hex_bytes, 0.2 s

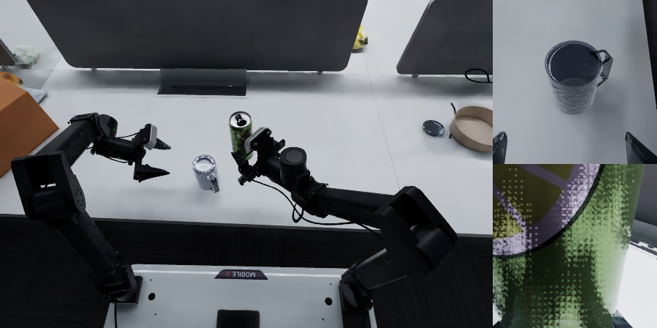R -27 641 475, -72 16 68, 69 0 72, 58. L -257 697 482, 83 55 9, 11 0 -99, 87. Camera 833, -2 83 55, 100 3 0

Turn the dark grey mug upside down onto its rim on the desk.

7AB7369248227F07F07928078077747FC7BA800000
